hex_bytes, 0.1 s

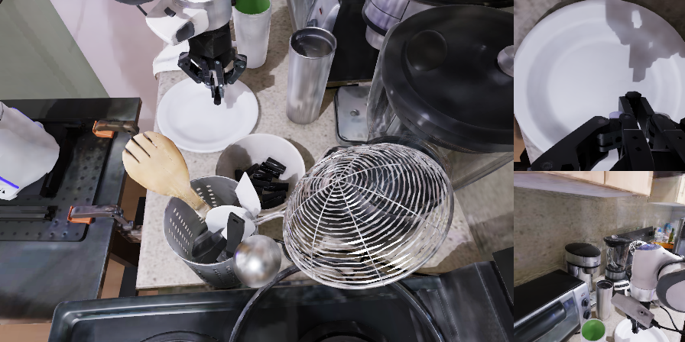R -84 479 451, 0 100 0, 100 0 -4, 12. Camera 546, 0 88 48, 100 1 0

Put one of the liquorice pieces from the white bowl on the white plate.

8167F2838800800800FF6
